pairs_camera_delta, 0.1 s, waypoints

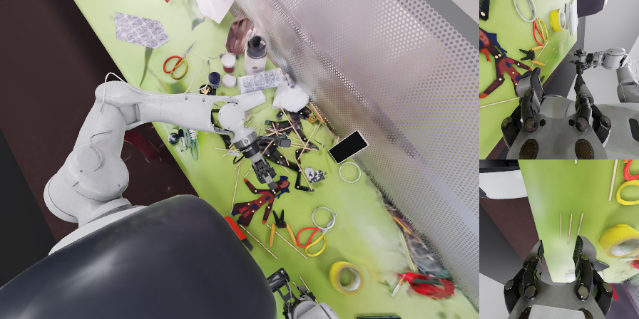R 177 452 826, -2 25 97, 83 -53 15, 59. L 99 75 816, 51 83 22, 9 21 -97, 60. Camera 1028, 0 -25 -97

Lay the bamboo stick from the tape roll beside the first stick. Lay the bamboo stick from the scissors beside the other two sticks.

R: position x=+2 y=-1 z=-2 rotation rx=+0.4 ry=+0.1 rz=-0.2 grip=+1 | L: position x=+0 y=+0 z=+1 rotation rx=+0.0 ry=-0.1 rz=-0.3 grip=-1
